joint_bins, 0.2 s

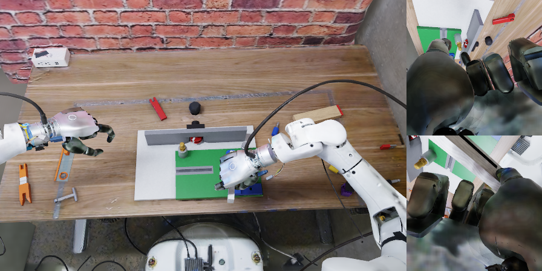R joints -28 -55 -31 -114 -14 60 52, 342 -80 174, -24 6 -97, -13 -99 -3, 16, tips 43 -147 237, 44 -172 237, 32 -140 150, 53 -143 142, 67 -149 120. L joints 56 87 5 -91 0 -54 -22, 455 285 263, -8 -38 -92, 80 -58 17, 27, tips -6 148 237, -6 184 235, 4 149 142, 22 154 132, 41 162 118. Camera 0 22 1123, 48 -2 -88, -5 -100 0

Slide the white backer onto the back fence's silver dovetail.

122 131 128 128 119 137 125 0 128 128 128 128 128 128 128 128 128 128 128 128 128 128 128 128 128 128 128 128 128 128 77 128 128 128 128 128 128 128 128 128 128 128 128 128 128 128
